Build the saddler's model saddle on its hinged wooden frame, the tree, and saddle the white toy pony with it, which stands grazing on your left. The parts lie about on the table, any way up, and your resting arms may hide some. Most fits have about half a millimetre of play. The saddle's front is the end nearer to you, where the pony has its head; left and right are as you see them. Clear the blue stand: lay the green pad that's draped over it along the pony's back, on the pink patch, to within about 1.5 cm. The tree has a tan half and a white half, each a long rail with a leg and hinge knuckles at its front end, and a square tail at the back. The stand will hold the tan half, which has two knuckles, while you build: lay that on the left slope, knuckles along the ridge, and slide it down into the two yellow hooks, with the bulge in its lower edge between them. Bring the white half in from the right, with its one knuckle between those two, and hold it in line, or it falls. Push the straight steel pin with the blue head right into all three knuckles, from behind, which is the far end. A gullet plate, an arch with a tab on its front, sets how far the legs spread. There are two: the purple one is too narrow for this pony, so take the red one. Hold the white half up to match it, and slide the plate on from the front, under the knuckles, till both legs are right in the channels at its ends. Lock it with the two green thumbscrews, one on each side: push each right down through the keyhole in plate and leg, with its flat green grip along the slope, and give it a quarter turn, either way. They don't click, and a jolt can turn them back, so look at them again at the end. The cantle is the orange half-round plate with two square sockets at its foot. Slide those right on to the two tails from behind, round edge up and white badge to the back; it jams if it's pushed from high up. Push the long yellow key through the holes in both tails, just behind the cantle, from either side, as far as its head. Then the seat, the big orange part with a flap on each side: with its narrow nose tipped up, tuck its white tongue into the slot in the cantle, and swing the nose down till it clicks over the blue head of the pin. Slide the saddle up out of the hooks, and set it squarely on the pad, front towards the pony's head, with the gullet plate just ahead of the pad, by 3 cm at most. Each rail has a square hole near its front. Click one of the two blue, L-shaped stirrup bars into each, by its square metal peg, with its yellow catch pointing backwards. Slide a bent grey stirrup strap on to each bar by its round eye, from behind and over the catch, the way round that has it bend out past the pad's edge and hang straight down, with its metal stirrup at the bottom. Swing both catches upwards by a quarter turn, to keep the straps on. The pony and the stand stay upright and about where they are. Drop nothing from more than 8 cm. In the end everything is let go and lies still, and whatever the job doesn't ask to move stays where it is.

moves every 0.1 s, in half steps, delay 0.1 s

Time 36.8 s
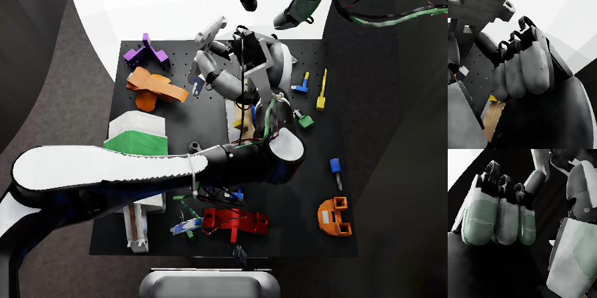C567 R508603350461588474583522449029 L490627350411529536544530585022

R415510529
R428522517497502500500
R450528500
R472530494
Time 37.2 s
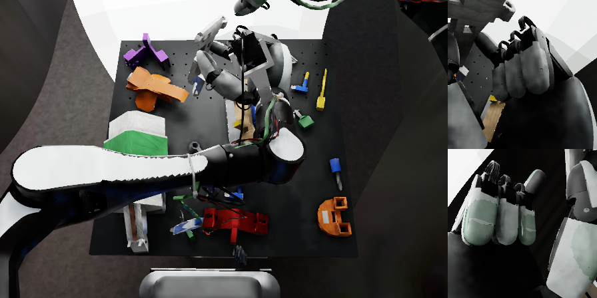C567 R495605355460588473582521447029 L490627350411529536544530585022

R487526493
R494522494
R499512496
R501504499
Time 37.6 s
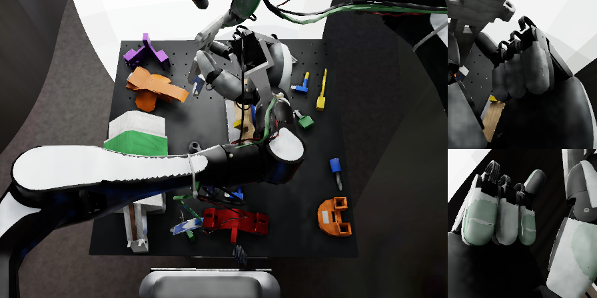C567 R492609354460588473582520446029 L490627350411529536544530585022

hold
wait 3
R499508499
R496516496
R496524493500500497500
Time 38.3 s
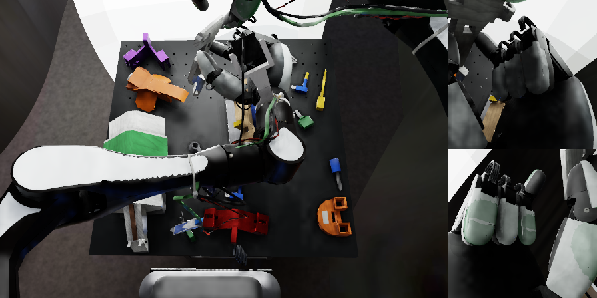C567 R491610354460588473582521446029 L490627350411529536544530585022

R497524491
R496522493
R494518494
R496518496
